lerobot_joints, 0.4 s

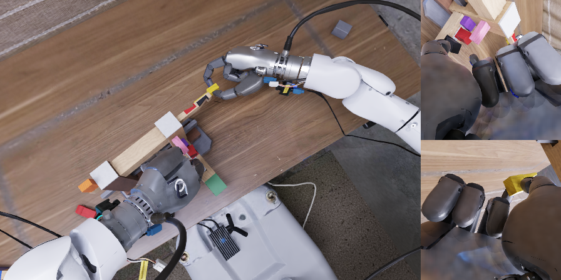R joints -37 -45 -27 -81 2 22 20, 599 -136 159, 1 87 -49, -100 5 6, 12, tips -20 -152 231, -15 -167 229, -4 -138 138, 19 -142 130, 32 -145 124. L joints 7 58 50 -118 53 -49 -20, 463 32 221, 43 2 -90, 23 -97 9, 36, tips -50 145 229, -48 187 230, -18 138 131, 4 142 127, 22 144 123. Camera 386 2 768, 18 -11 -98, -54 -84 0
{"right_j1.pos": -36.8, "right_j2.pos": -45.0, "right_j3.pos": -26.6, "right_j4.pos": -81.1, "right_j5.pos": 2.2, "right_j6.pos": 22.2, "right_j7.pos": 20.1, "right_grip.pos": 13, "right_thumb_x.pos": -19.7, "right_thumb_y.pos": -152.4, "right_thumb_z.pos": 231.3, "right_index_x.pos": -15.0, "right_index_y.pos": -167.3, "right_index_z.pos": 229.5, "right_middle_x.pos": -4.0, "right_middle_y.pos": -138.1, "right_middle_z.pos": 138.4, "right_ring_x.pos": 18.7, "right_ring_y.pos": -141.9, "right_ring_z.pos": 130.0, "right_little_x.pos": 32.5, "right_little_y.pos": -145.1, "right_little_z.pos": 123.9, "left_j1.pos": 6.8, "left_j2.pos": 58.2, "left_j3.pos": 50.1, "left_j4.pos": -118.4, "left_j5.pos": 53.4, "left_j6.pos": -48.9, "left_j7.pos": -20.3, "left_grip.pos": 38, "left_thumb_x.pos": -50.0, "left_thumb_y.pos": 144.5, "left_thumb_z.pos": 229.5, "left_index_x.pos": -47.6, "left_index_y.pos": 187.1, "left_index_z.pos": 230.2, "left_middle_x.pos": -18.4, "left_middle_y.pos": 138.3, "left_middle_z.pos": 130.6, "left_ring_x.pos": 4.3, "left_ring_y.pos": 141.9, "left_ring_z.pos": 127.0, "left_little_x.pos": 22.4, "left_little_y.pos": 144.5, "left_little_z.pos": 123.3}

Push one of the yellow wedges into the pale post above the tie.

{"right_j1.pos": -38.7, "right_j2.pos": -40.6, "right_j3.pos": -28.7, "right_j4.pos": -79.8, "right_j5.pos": -4.4, "right_j6.pos": 24.7, "right_j7.pos": 16.9, "right_grip.pos": 0, "right_thumb_x.pos": -19.7, "right_thumb_y.pos": -152.4, "right_thumb_z.pos": 231.4, "right_index_x.pos": -15.0, "right_index_y.pos": -167.4, "right_index_z.pos": 229.6, "right_middle_x.pos": -4.0, "right_middle_y.pos": -138.1, "right_middle_z.pos": 138.4, "right_ring_x.pos": 18.6, "right_ring_y.pos": -141.9, "right_ring_z.pos": 130.0, "right_little_x.pos": 32.5, "right_little_y.pos": -145.1, "right_little_z.pos": 123.9, "left_j1.pos": 6.7, "left_j2.pos": 58.2, "left_j3.pos": 50.2, "left_j4.pos": -118.4, "left_j5.pos": 53.3, "left_j6.pos": -48.9, "left_j7.pos": -20.3, "left_grip.pos": 40, "left_thumb_x.pos": -49.9, "left_thumb_y.pos": 144.9, "left_thumb_z.pos": 229.4, "left_index_x.pos": -47.3, "left_index_y.pos": 186.5, "left_index_z.pos": 230.1, "left_middle_x.pos": -18.4, "left_middle_y.pos": 138.3, "left_middle_z.pos": 130.6, "left_ring_x.pos": 4.3, "left_ring_y.pos": 141.9, "left_ring_z.pos": 127.0, "left_little_x.pos": 22.3, "left_little_y.pos": 144.7, "left_little_z.pos": 123.1}
